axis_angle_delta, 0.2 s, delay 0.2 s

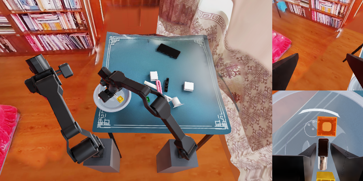R 349 176 24, 21 21 -95, 71 -70 0, 26. L 294 435 284, 62 44 -65, 56 -83 -2, 86. Camera -146 33 920, 50 0 -87, 1 -100 1

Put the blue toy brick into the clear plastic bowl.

right position: -0.1 -0.3 3.4; rotation: 0.16 0.32 -0.93 0.2; gripper: 2.8
left position: 0.0 0.0 0.0
